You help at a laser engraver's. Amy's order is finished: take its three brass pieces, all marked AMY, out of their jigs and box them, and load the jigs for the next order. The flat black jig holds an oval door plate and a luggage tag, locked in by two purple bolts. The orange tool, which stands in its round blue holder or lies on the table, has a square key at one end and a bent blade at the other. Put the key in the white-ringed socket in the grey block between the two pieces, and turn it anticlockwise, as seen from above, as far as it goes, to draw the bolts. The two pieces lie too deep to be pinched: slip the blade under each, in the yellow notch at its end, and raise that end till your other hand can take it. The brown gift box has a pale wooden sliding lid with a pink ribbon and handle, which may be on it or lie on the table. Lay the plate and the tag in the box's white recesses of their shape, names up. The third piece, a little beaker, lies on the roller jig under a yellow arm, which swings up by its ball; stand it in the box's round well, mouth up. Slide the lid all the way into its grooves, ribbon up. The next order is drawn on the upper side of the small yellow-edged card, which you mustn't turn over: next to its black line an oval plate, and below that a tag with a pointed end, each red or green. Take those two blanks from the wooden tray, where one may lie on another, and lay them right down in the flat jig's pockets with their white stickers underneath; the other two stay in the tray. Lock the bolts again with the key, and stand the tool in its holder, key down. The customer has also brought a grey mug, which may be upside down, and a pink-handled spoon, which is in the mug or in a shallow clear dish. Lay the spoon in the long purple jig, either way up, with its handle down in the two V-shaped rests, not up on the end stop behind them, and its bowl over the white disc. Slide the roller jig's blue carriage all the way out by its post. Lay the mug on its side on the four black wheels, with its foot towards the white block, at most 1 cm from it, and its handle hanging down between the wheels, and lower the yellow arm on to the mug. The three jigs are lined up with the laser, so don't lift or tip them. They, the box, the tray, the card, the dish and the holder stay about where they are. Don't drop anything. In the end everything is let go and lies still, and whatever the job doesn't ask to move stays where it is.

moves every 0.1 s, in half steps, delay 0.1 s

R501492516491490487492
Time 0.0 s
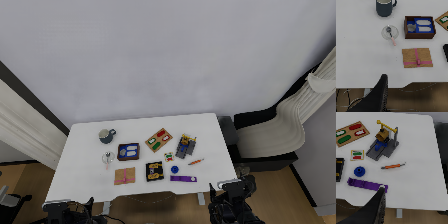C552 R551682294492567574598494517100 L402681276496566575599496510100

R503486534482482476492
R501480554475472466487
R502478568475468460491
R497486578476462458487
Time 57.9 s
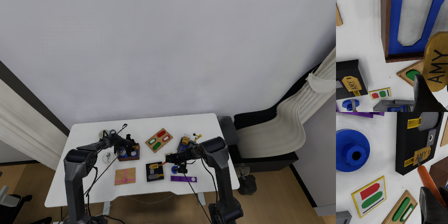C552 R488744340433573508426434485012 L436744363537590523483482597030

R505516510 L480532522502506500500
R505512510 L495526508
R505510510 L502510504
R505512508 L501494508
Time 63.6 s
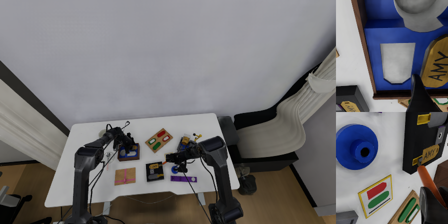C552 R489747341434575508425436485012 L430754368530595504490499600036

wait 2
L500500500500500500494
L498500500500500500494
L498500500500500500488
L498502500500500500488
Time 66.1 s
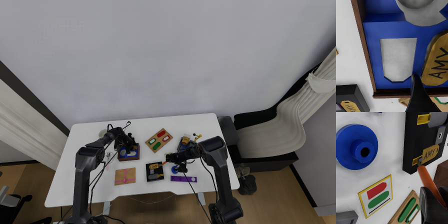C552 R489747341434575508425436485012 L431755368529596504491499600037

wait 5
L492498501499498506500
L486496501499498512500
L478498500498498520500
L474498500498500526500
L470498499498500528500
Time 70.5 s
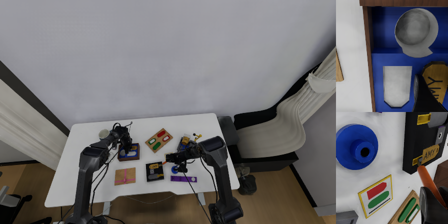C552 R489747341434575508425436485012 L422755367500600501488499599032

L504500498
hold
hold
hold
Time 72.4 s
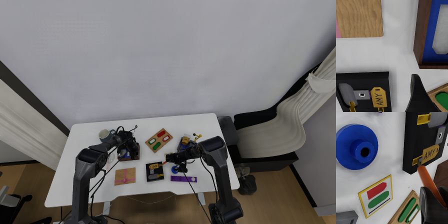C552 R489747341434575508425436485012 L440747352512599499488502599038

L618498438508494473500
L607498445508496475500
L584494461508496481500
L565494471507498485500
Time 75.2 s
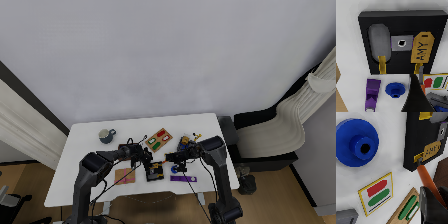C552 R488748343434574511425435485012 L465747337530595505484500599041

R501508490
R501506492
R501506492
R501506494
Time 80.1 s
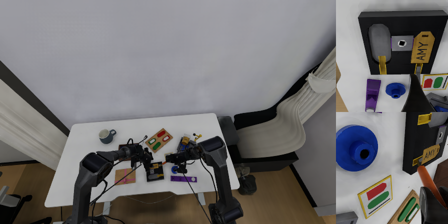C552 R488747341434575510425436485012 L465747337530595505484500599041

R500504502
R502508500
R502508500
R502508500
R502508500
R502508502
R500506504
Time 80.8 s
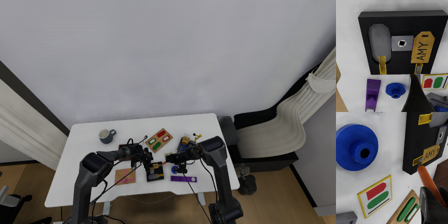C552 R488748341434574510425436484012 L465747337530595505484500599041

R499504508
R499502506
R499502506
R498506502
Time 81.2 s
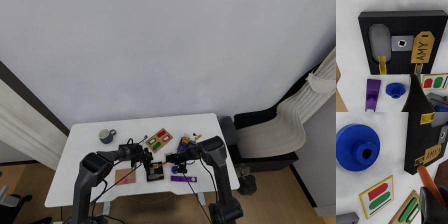C552 R488748341434574510425436485012 L465747337530595505484500599041

R496510500
R494512499
R494512497
R494508499
R496506500
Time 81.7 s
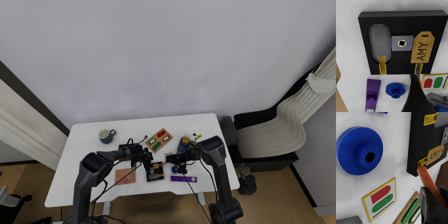C552 R488750341434574510425435486012 L465747337530595505484500599041

R498504500
R498504500
R498504500
R498504500
R498504500
hold
R494502499
R490502497
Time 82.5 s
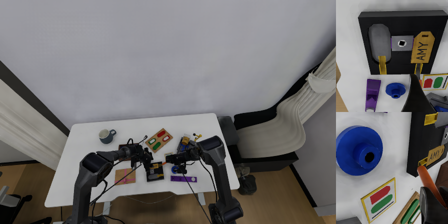C552 R488750341434574510425435486012 L465747337530595505484500599041

R488502497
R488502499
R490502499
R490502499
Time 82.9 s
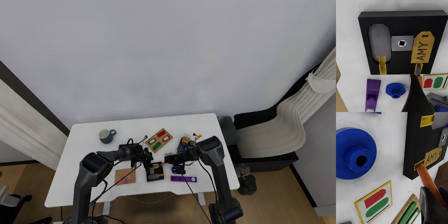C552 R486750341433574510426435485012 L465747337530595505484500599041

R494502499
hold
R504496502
R506490504
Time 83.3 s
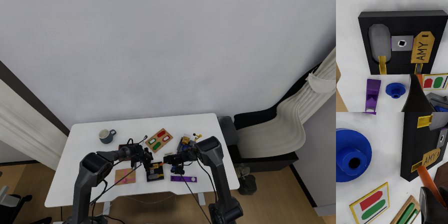C552 R484750340433574510426435485012 L465747337530595505484500599041

R508484505
R508478505
R506474504
R504474502
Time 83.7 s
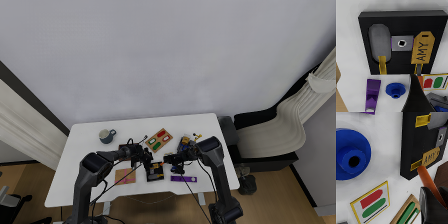C552 R485749341434575510425436486012 L465747337530595505484500599041

R504480500
R504484500
R504488500
R504490498
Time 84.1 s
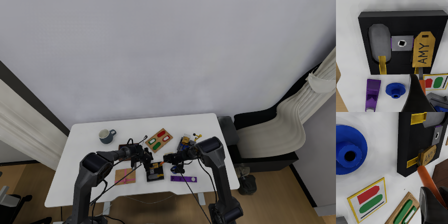C552 R485747341434575510425436485012 L465747337530595505484500599041

R504490498
R504490500
R504492500
R504496498
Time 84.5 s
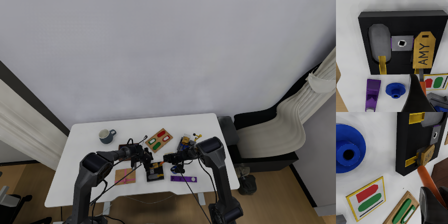C552 R485746341434574510425436485012 L465747337530595505484500599041

R504498498
hold
hold
hold
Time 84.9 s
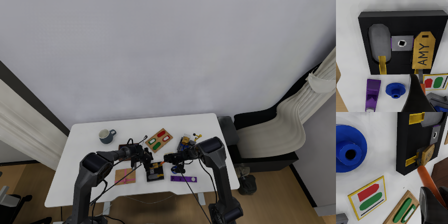C552 R485746341434575510425436485012 L465747337530595505484500599041

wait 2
L510526503
L518554506502498498500
L522564506
L521562508
L519546510
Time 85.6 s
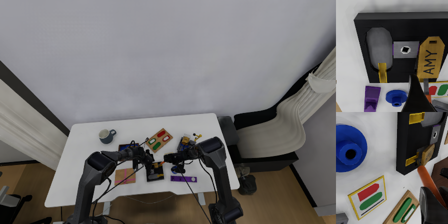C552 R485746341434575510425436485012 L467754337530595505483500599041

L517536512
L511524509
L507514507
L504508504
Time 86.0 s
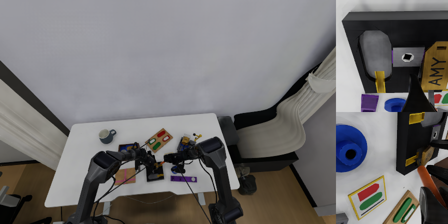C552 R485746341434575510425436485012 L469759338530595505483500599041

L504506504
L504506504
L504506504
L504504502
L502502502
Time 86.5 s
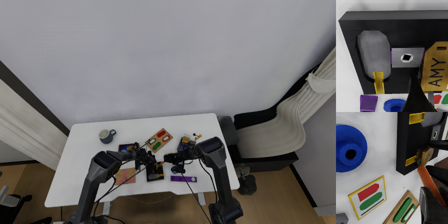C552 R485746341434575510425436485012 L469759338530595506483499599041

hold
hold
L500502500500500500494
L500500500500500500494
L500500500500500500488
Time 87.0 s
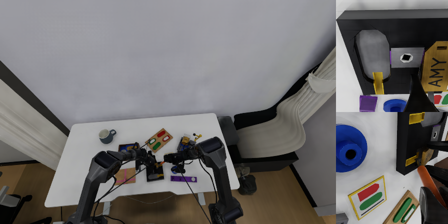C552 R485746341434575510425436485012 L469760338530595506483499599038

L500500500500500500488
L500500500500500500488
L500500500500500500488
L500500500500500500494
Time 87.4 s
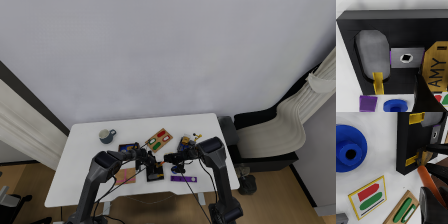C552 R485746341434575510425436485012 L469760338530595506483499599030

L500500500500500500494
L500500500500500500494
L500500500500500500504
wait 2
L500484500
L500470500
L494436501500492500500
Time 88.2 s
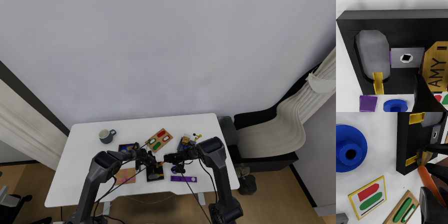C552 R485746341434574510425436485012 L469759338530595506483499599030

L488404505500484498500
L471408506508508505500
L457428504515536513500
R512480505 L452462502518564522500
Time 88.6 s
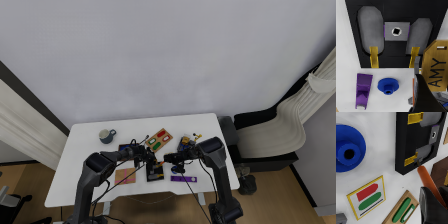C552 R485746341434574510425435485012 L469747340531595510482496598030

R523456508498502498490 L452484502520578526500
R537434539502524500490 L454496502520586526500
R544424568504546500490 L457498508520590526500
R558416593506566501490 L459496513518590526500
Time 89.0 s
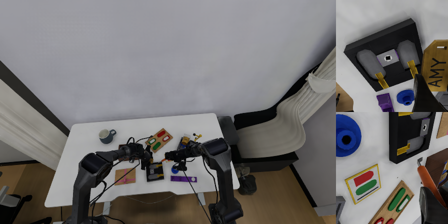C552 R488737344434573514425435487012 L462745341523597509524486596030

R569408604506578504490 L458496517518590526500
R580402599503582508490 L455500514514590525500
R588398592503584512490 L453502514512590527500
R598396575500586518490 L451504514510590529500
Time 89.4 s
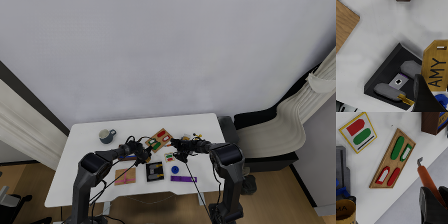C552 R498721360443570543427432513012 L456745343515598508570483570030

R605394561500586524490 L450502516510590529500
R611410542493588530490 L448500518508590529500
R614426528489588531490 L448500518506590529500
R613454514483588533490 L446498519503590530500
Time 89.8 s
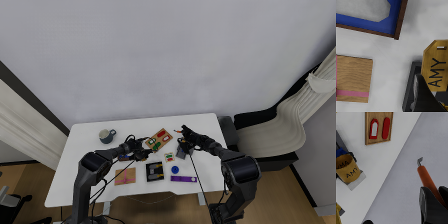C552 R514703370460563567450424541012 L450746345506600508596492526030

R614474506479588534490 L444498519501590530500
R609496495475584534490 L444496521499590532500
R603510489473580534490 L444494521497590532500
R594522476471574534490 L442492523495588534500
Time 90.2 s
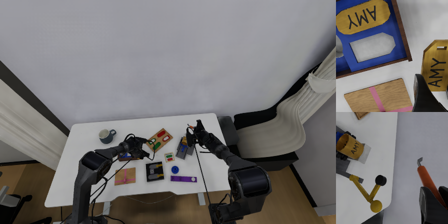C552 R532697372483564574490424564012 L443746348495600509597507475030

R585526467473574534490 L442490523495588534500
R578530457473576536490 L440488525493588536500
R577532450473580536490 L439488527491588535500
R571532442471580536490 L437486527487586537500
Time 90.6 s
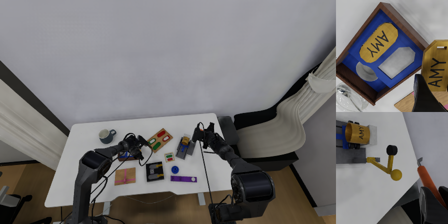C552 R545701367498574568532436570012 L435745352484598511570519432030

R566532435471580540490 L437484527485584539500
R551532426470580542490 L439488527485580539500
R541534421470580544490 L439492527483578537500
R527532418468578543490 L454514520488554527500
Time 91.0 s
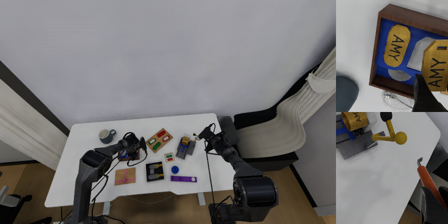C552 R556706356509584554571457556012 L427744356472595514526522406030

R517530415468578545490 L467532513492532519500
R503526416468576545490 L479526506497512510500
R495524417468572543490 L489512507499506506500
R488518431473558536490 L493498509
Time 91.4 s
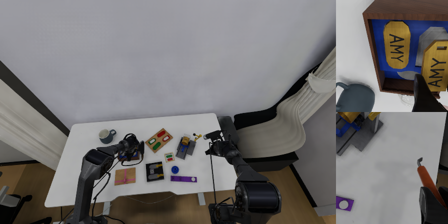C552 R559710344507593536596483524012 L423748357466593514507517402030

R487512445480546528490 L493494509
R489506467486528519490 L491494507
R494504481491516509490 L492494505
R497502490494508505490 L494494505
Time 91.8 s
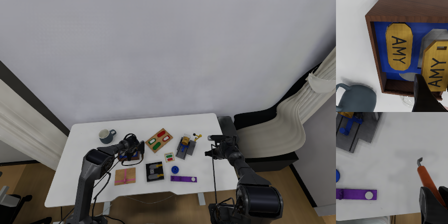C552 R557711336501596527600498503012 L423749358466593515506518402030

R499502492496504504490 L496496504
R497502494 L496496502
R497502494
R498500496
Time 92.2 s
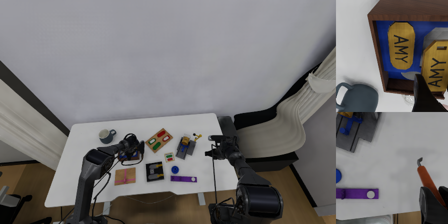C552 R557711336501597526600499500012 L422748358465593515505518402030

R498500498
hold
hold
hold
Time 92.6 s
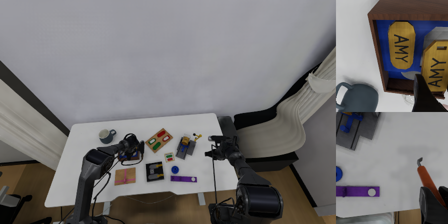C552 R557712335500597524600500500012 L422748358465592515505518402030

L502504498
L504510498
L504516496
L504520496500502500500
L504520496
L504516496
L504514494
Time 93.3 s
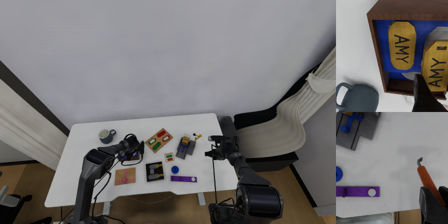C552 R557712335500597524600500500012 L422749359465592516504519402030

L504514494
L504514494
L504514494
L504512494
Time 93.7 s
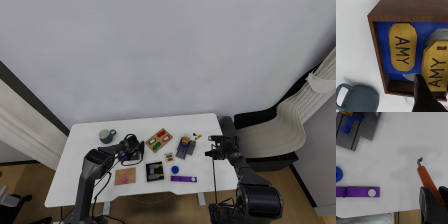C552 R557712335500597525600500500012 L422750359465592516504519402030

L503506494
L502502496
hold
hold
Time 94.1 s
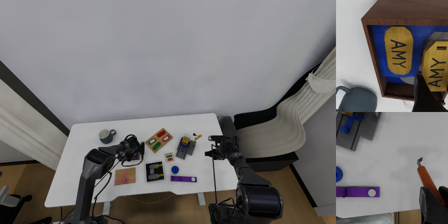C552 R557712335500597525600500500012 L422751358465592516504518402030

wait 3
L500504500
L500508502
L500512500
L500516500
L502512496
